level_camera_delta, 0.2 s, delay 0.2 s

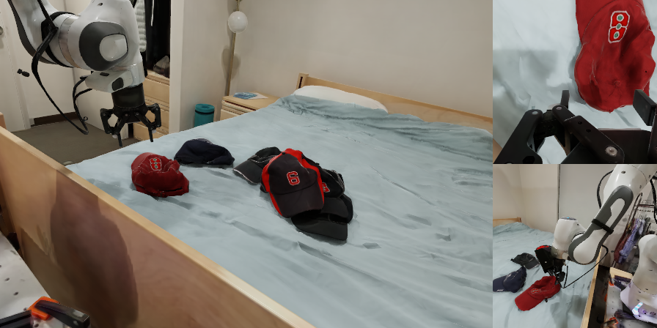R -260 314 725, 5 98 18, 90 -12 41, 74. Camera 480, 6 42 90, 99 -14 0

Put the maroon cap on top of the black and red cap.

R497507504500501500499
